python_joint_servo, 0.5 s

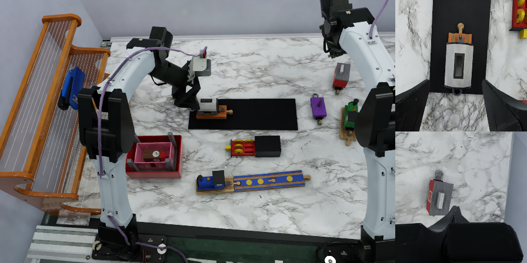R joints 10 133 130 -51 29 -10, 559 -293 144, 58 -38 -72, 2 -88 48, 0. L joints -9 124 106 -61 46 73, 432 140 95, 3 -73 -68, -100 -6 3, 70. Camera -128 5 865, 49 14 -86, 8 -99 -12
right.servo_j([0.169, 2.316, 2.276, -0.889, 0.509, -0.173])
right.gripper.move(0.000)
left.servo_j([-0.156, 2.160, 1.856, -1.070, 0.804, 1.273])
left.gripper.move(0.070)

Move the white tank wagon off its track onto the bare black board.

right.servo_j([0.164, 2.323, 2.288, -0.904, 0.508, -0.172])
left.servo_j([-0.163, 2.149, 1.839, -1.068, 0.857, 1.314])
